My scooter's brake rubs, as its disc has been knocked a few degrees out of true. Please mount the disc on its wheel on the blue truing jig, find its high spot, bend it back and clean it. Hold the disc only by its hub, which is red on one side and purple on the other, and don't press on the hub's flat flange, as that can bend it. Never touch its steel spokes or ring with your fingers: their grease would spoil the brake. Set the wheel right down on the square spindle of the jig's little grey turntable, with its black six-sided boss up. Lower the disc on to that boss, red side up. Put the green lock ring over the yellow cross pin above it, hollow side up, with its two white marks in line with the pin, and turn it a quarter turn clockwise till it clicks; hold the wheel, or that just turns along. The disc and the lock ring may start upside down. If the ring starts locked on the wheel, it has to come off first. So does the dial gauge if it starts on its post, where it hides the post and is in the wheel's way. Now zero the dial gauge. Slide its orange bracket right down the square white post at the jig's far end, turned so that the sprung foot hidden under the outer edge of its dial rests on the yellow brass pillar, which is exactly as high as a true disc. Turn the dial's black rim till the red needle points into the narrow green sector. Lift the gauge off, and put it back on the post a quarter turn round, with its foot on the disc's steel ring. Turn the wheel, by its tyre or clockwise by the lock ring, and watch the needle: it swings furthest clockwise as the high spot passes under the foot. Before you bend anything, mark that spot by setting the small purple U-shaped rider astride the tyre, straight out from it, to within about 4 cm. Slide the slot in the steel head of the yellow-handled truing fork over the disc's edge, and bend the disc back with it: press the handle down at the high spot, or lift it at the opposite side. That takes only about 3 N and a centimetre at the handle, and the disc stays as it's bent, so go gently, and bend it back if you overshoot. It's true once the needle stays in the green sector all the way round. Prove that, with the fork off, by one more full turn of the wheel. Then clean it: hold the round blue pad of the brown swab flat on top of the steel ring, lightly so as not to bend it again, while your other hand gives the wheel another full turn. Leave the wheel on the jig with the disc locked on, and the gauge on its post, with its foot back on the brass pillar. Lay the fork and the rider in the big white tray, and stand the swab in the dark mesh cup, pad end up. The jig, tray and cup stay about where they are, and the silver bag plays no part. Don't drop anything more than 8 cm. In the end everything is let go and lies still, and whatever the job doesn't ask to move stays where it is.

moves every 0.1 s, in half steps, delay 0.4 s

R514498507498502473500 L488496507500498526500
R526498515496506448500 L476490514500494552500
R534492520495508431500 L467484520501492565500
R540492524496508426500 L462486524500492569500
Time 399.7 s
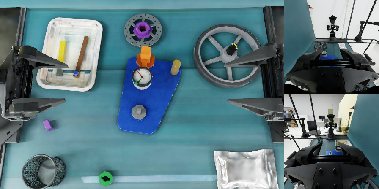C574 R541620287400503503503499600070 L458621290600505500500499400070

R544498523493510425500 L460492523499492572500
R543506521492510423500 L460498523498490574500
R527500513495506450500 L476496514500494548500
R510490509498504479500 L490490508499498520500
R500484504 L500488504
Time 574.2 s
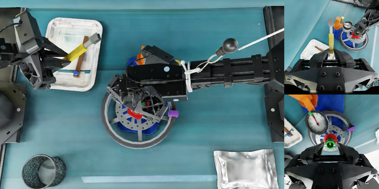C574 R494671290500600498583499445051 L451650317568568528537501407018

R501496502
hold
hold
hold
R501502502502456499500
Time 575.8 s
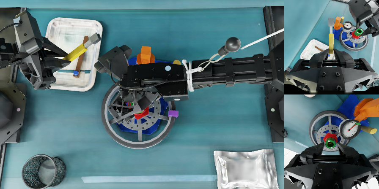C574 R494670288502600500575499566051 L451650317568567528537501407018

R491500499499422503500
R490500497499460503500
R488500498499486503487
R490500497499494503487
R490500497499496503492
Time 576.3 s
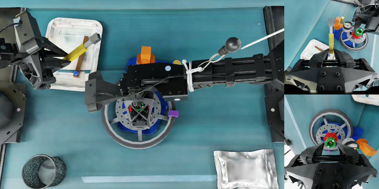C574 R497670287503600502492498600051 L451650317568567528537501407018

R490500497
R490500497
R490500496
R492500497
R492502497498522501500
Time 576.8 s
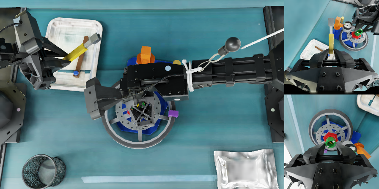C574 R497670287503600502481498598039 L451650317568567528537501407018

R495502498498544501500
R499506498497576499500
R501506497497600499500
R499506498498610501500
R499506498498612501500
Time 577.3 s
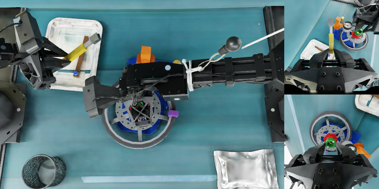C574 R495669287501600502488498599039 L451650317568567528537501407018

R500506500500612500500
R500506500500612500500
R502506499498610501500
R502506499498610501500
R502506499500610500500
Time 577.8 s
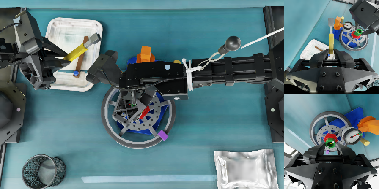C574 R494669288502600500557499582039 L451650317568567528537501407018

R502506499500612500500
R502506499500612500500
R502504499500610500500
R504504498500586500500
R504504498502562499500
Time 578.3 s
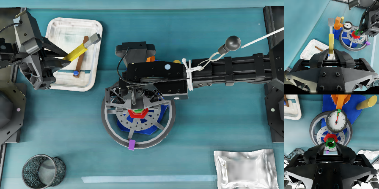C574 R493669289501600498600499495039 L451650317568567528537501407018

R505504502502532499500
R507504501501512497500
R508506503501502497513
R508504503501502497513
R508506503501502497508
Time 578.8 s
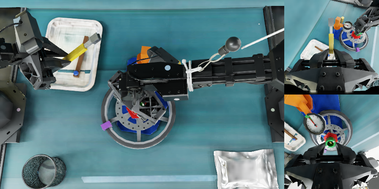C574 R493669290498600498573500431039 L451650317568567528537501407018

R508506503
R507504501
R507504501
R504502500
hold
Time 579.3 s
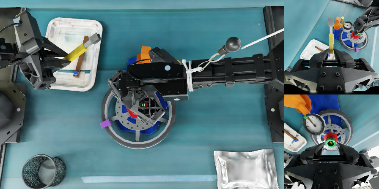C574 R493669290498600498571500429051 L451650317568567528537501407018

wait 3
L480524530492484512490
L458548561486468523490
L438574582478454535490
L428588584475452539490
L424594579471454540490
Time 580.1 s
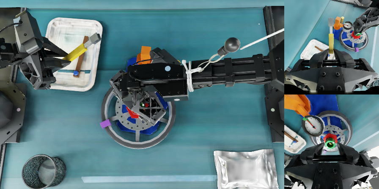C574 R494670290499600498570500429051 L450651317568568528537501407018

L424594577468452539490
L429588568468454533490
L432584560469458530490
L448570532478474520490
L462560503486488512490
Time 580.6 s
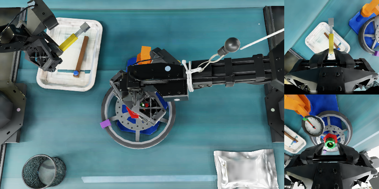C574 R494670290499600498570500429051 L438668334537588530565499424018

L482544492493496505490
L488540492
L492536497500500500490
L496534500
L492522497
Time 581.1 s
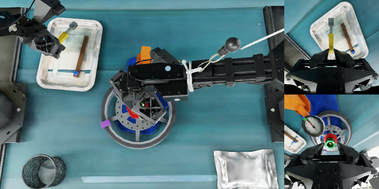C574 R494670290499600498570500429051 L428684344516596521580499441018

L489514494
L487508490
L487508490
L487506490
L488506492
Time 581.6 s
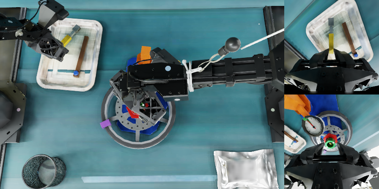C574 R494670290499600498570500429051 L429690345517596521580499440018

L491504493
L493502494
L497500497
L497500497
hold
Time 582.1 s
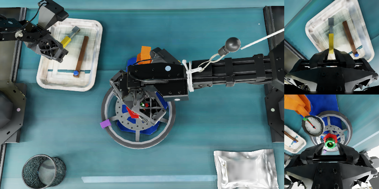C574 R494670290499600498570500429051 L428690344517596520580499441018

hold
hold
L498500501500500500518
L500500500500500500518
L501500502500500500514
hold
L503498501
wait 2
